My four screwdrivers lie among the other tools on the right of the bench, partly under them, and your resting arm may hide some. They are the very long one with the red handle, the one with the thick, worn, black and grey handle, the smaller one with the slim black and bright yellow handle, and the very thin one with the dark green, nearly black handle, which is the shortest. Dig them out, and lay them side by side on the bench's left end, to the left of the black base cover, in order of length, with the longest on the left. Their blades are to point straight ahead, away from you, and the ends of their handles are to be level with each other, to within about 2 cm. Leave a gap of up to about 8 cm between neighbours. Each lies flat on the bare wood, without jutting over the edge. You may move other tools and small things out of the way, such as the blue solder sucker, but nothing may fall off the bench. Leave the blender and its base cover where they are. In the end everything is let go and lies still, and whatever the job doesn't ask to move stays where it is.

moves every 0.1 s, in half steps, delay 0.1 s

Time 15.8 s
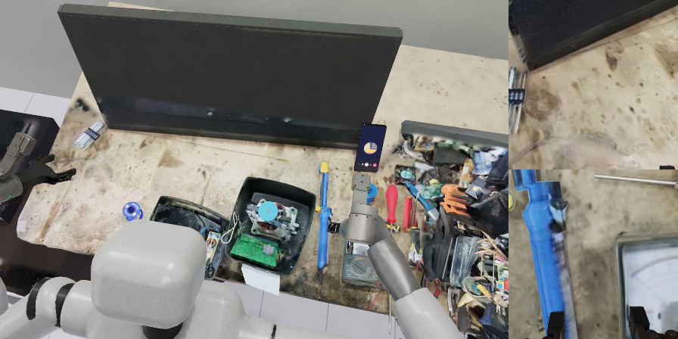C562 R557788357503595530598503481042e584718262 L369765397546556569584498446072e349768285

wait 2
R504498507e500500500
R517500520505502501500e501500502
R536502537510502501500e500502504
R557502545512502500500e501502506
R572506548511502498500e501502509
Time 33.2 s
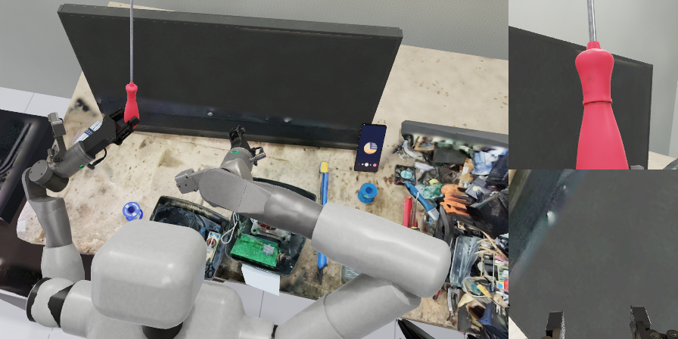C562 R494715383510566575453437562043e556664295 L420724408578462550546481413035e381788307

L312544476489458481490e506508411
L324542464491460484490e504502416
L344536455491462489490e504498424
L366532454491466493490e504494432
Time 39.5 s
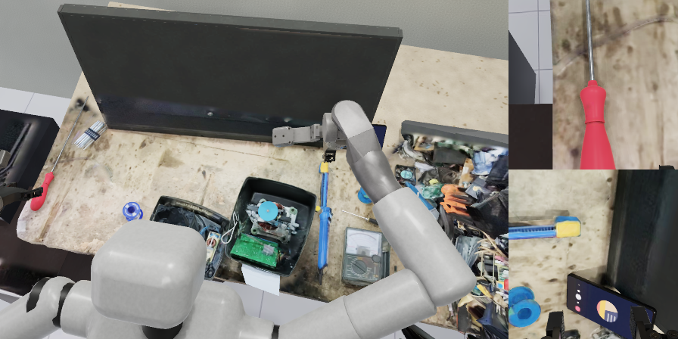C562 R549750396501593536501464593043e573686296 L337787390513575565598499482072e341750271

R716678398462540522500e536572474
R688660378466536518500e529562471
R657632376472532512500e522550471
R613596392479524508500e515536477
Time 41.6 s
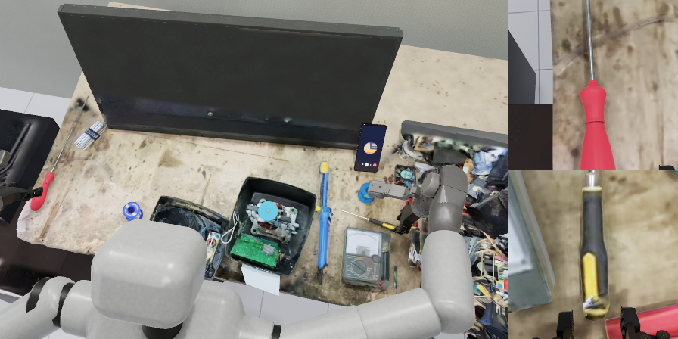C562 R599801367489599507537498593031e582707292 L337787390513575565598499482072e341750271

R507530496
R500500500500500500500
R500500500500500500500
R503496505
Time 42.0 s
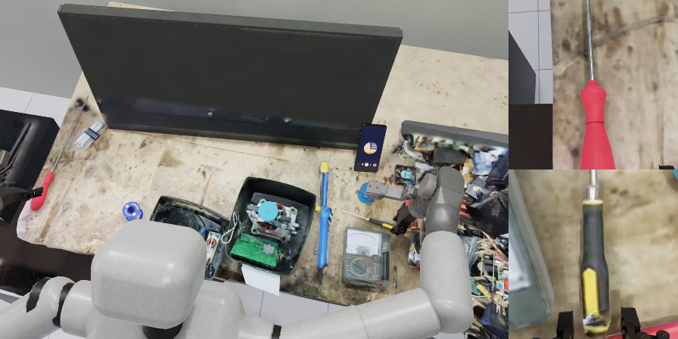C562 R598803367488599507537498593031e582708292 L337787390513575565598499482072e341750271

hold
hold
hold
R507504496493496488500
R512506493489492477500
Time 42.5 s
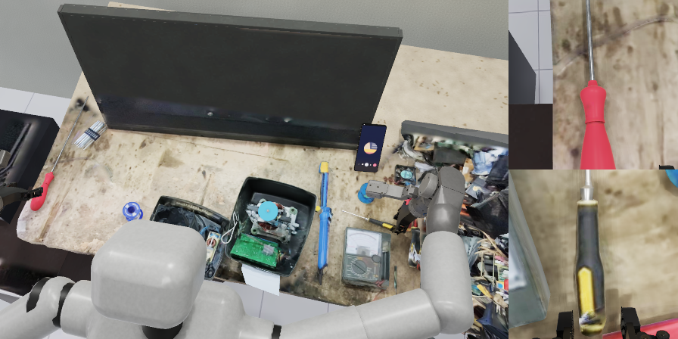C562 R599803367492599506537497593031e582708292 L337787390513575565598499482072e341750271

R502502496493494483500
R501504497494496490500
R507510496493496488500e500512504
R504512495493494488500e500514507
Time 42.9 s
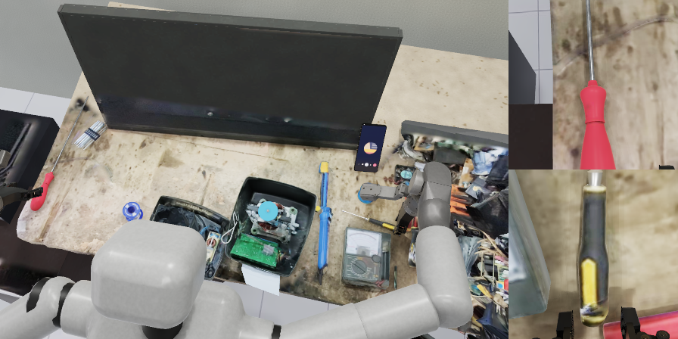C562 R600804367502600501533498594031e581707294 L337787390513575565598499482072e341750271

R495516496496496493500
R500514496497498495500
R499514498
R501510497
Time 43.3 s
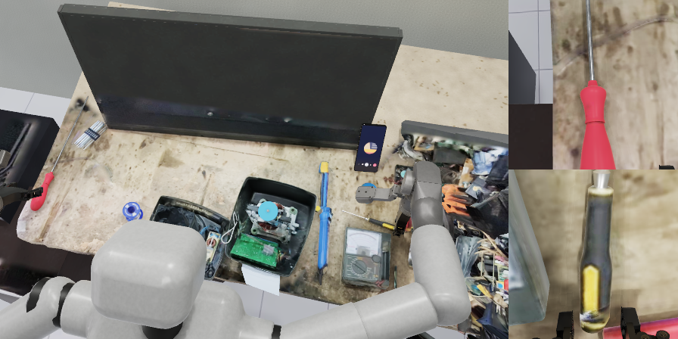C562 R600807366507600499531499595031e581709295 L337787390513575565598499482072e341750271

R502510496
R501512497
R501516497497500499500
R501510497
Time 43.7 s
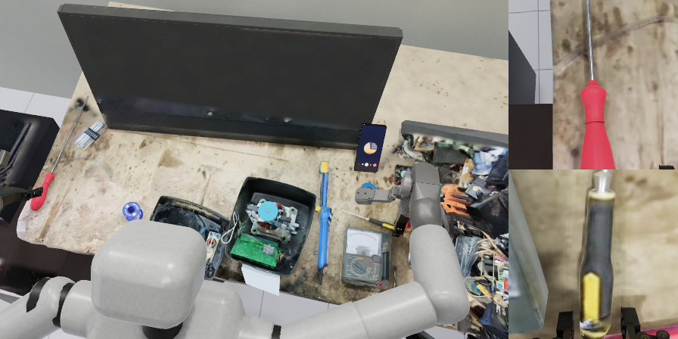C562 R601809366507600499531499595031e581709296 L337787390513575565598499482072e341750271

R501504497499500498469
R499502498500500500469
R499502498500500500481
R501500497500500500482
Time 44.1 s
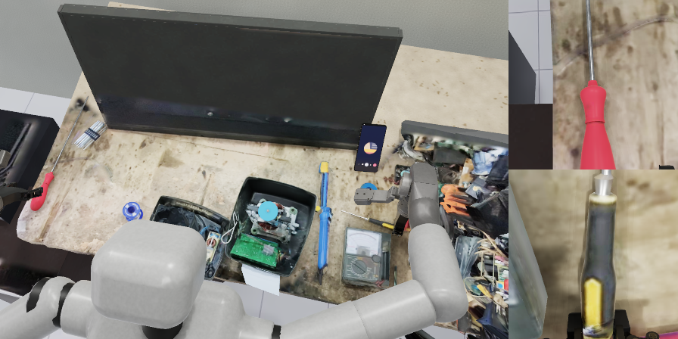C562 R601809366508600498531499595019e580709297 L337787390513575565598499482072e341750271

R501500497500500500482
R501500497500500500482
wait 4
R499484498
R497466499
R484440509503500505490
R469424514506502510490
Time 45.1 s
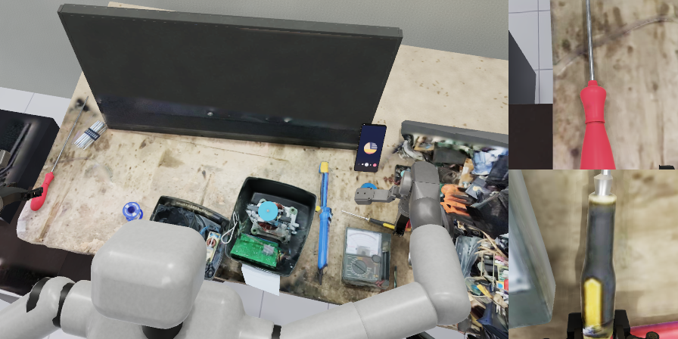C562 R599804365506600497531501595019e581708294 L337787390513575565598499482072e341750271

R446412522510504517490
R428408528513506522490
R417408533515506526490
R414412532515506526490
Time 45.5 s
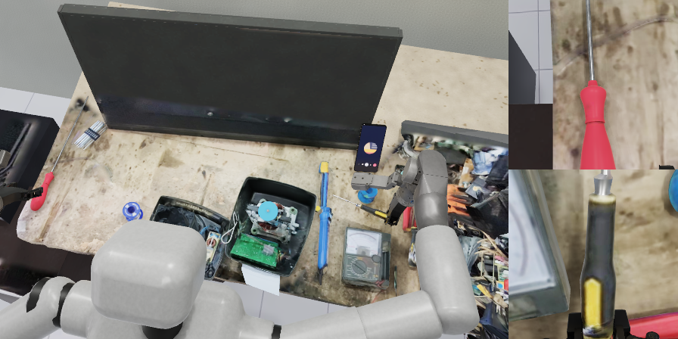C562 R588790368494600503534500594019e582705290 L337787390513575565598499482072e341750271

R411416529515506526490
R408420529514506529490
R405422528514506529490e497478488
R407424527514506529490e497476490
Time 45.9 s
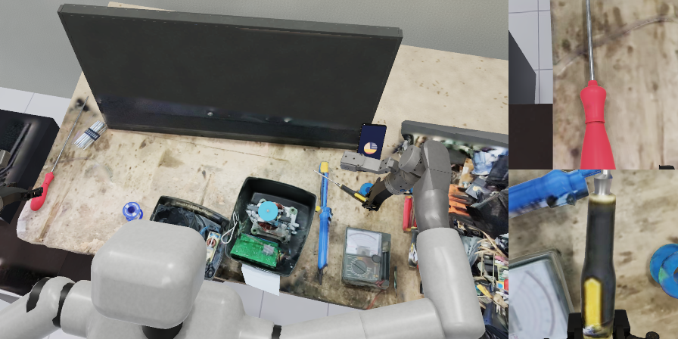C562 R570774374474596513539498592019e582703286 L337787390513575565598499482072e341750271

R410424525512504525490
R407426527513504527490
R404426526513506527490
R405428523512506528490
